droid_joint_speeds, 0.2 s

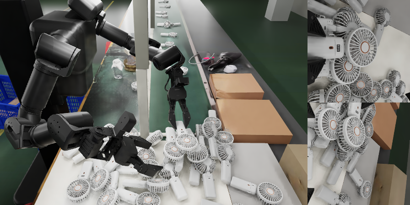R joints 26 -21 -50 -133 -10 53 61, 376 -454 182, 76 30 -58, 36 -93 -1, 108. L joints -64 4 -68 -76 36 52 -29, 472 -242 150, 11 -69 -71, -99 -15 0, 38. Camera 369 -1012 804, -1 83 -56, 100 1 0

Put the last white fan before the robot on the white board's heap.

[0.00, 0.00, 0.00, 0.00, 0.00, 0.00, 0.00, 0.00, 0.01, -0.08, -0.02, 0.11, -0.02, -0.06, 0.00, 1.00]
